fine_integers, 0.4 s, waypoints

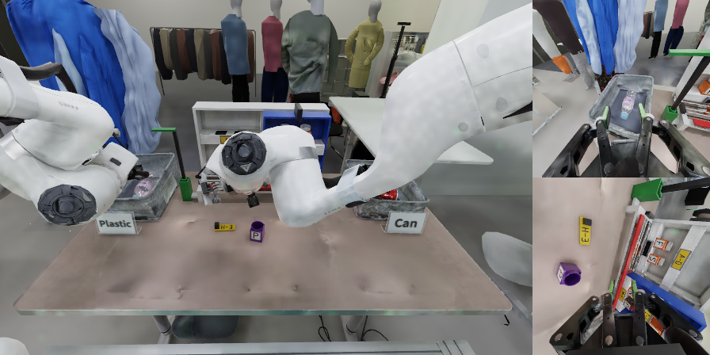R 503 52 157, 72 3 -69, 65 32 69, 36. L 516 419 206, 87 34 -35, 36 -93 0, 59. Camera -58 15 561, 83 -3 -55, -2 -100 2
50295,5160,15653,14090,19837,6351,3639,51626,41859,20567,-23765,-4422,-16562,5876

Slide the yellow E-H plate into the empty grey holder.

48813,8770,13362,9895,23089,3797,3585,51637,41852,20593,-23775,-4406,-16564,5833
